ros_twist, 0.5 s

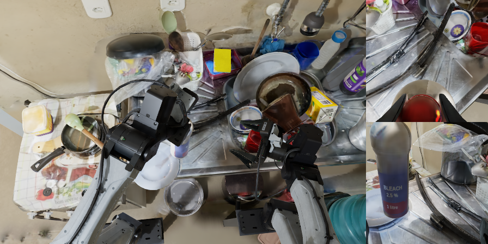R 236 -136 191, 49 87 -11, 87 -49 -2, 97. L 275 33 276, 50 -44 -75, -65 -76 1, 27. Camera 3 46 884, 40 -2 -92, -9 -100 -1

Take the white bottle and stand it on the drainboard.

right_twist: {linear: {x: 0.000, y: 0.000, z: 0.000}, angular: {x: 0.00, y: 0.00, z: 0.00}}
right_gripper: {position: 0.098}
left_twist: {linear: {x: 0.000, y: -0.081, z: -0.011}, angular: {x: 0.01, y: 0.00, z: -0.22}}
left_gripper: {position: 0.000}
